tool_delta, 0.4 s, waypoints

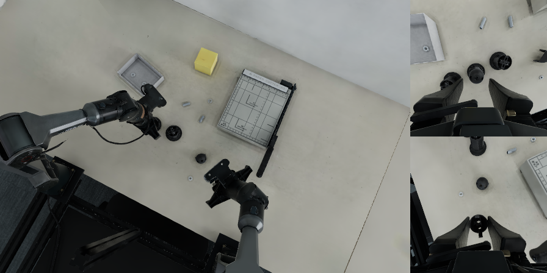R 48 1031 58, -32 92 23, 75 10 65, 35. L -182 1029 253, 11 99 7, 62 -2 -78, 52. Camera 1101, 0 98 19, 100 0 0

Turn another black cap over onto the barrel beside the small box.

R552480484507517530487 L503500481499503500499
